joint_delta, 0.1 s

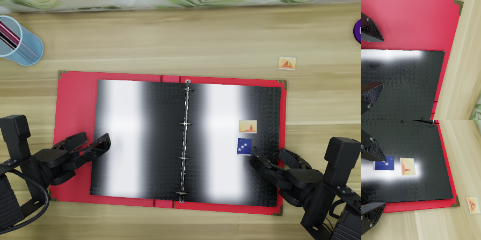R joints 35 -36 -2 -135 -83 47 -38, 271 -182 34, 45 31 -84, -5 -93 -37, 71. L joints 26 36 12 -125 79 63 20, 306 221 32, 43 -41 -81, -5 -90 43, 70. Camera 308 -8 720, 6 4 -100, 0 -100 -4

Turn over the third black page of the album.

R493505509500503500494499 L508501497500493497496499
